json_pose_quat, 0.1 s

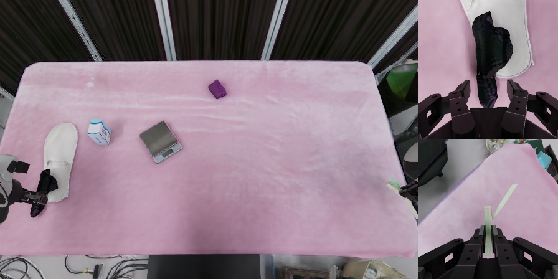R 399 -556 130, 0 0 -100, -80 59 0, 9. L 318 527 47, 0 0 -100, -6 -100 0, 53. Camera 220 -14 861, 38 2 -93, 7 -100 0
{"right": {"position": [0.399, -0.556, 0.130], "rotation": [0.001, 0.451, -0.893, 0.001], "gripper": 0.009}, "left": {"position": [0.318, 0.527, 0.047], "rotation": [0.001, 1.000, -0.028, 0.001], "gripper": 0.053}}

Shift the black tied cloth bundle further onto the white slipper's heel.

{"right": {"rotation": [0.002, 0.451, -0.893, 0.000], "gripper": 0.000}, "left": {"position": [0.319, 0.529, 0.030], "rotation": [0.002, 1.000, -0.017, -0.003]}}
